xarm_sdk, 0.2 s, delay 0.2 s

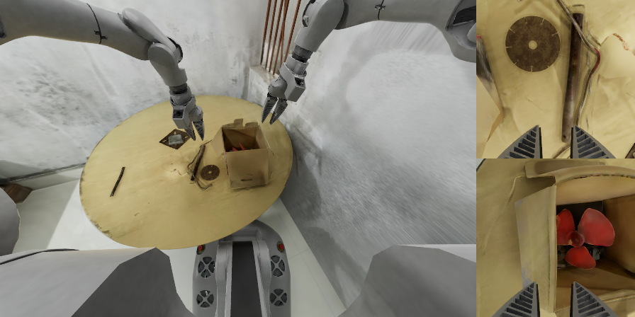R 561 -115 249, 5 24 -97, -7 97 24, 33. L 542 211 165, 12 -2 -99, 2 100 -2, 30. Base. Head 0 50. Camera 44 25 598, 64 -1 -77, -1 -100 1
right.set_servo_cartesian([560.9, -115.2, 249.4, 166.1, 3.8, -177.0])
right.set_gripper_position(237)
left.set_servo_cartesian([541.9, 210.8, 164.9, -178.9, 7.0, 178.7])
left.set_gripper_position(214)
base.move(0.0, 0.0, 0.0)
head.move(0.0, 50.5)

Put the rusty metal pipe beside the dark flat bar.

right.set_servo_cartesian([561.0, -115.4, 250.0, 166.1, 3.8, -177.0])
right.set_gripper_position(244)
left.set_servo_cartesian([535.3, 234.2, 127.0, -179.9, 6.1, 175.5])
left.set_gripper_position(254)
head.move(0.0, 50.4)
